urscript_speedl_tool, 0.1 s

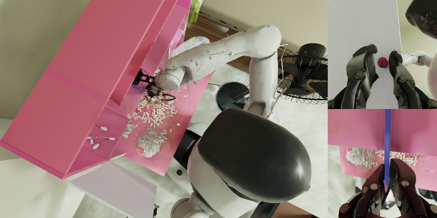R -71 838 230, -44 90 -3, 36 21 91, 7. L -68 673 -232, 9 -83 54, 99 3 -11, 17. Camera 1233, 0 99 17, 100 0 0

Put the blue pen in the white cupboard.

speedl(in_tool([0.001, 0.005, 0.005, -0.03, 0.00, -0.01]), a=5) # right
rq_move(255) # right
speedl(in_tool([0.000, 0.000, 0.000, 0.00, 0.00, 0.00]), a=5) # left
rq_move(221) # left
